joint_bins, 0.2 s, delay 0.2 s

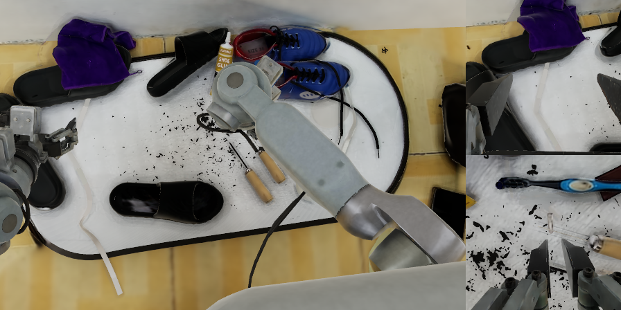R joints -40 91 -8 60 94 -10 76, 445 -29 44, 7 -7 -100, -70 -71 0, 14. L joints 24 -15 58 -105 -81 1 -22, 460 325 213, 67 -14 -73, -19 -98 1, 77. Camera 104 45 1203, 24 -3 -97, -12 -99 0

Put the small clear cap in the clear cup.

130 125 122 128 133 131 128 34 128 128 128 128 128 128 128 196
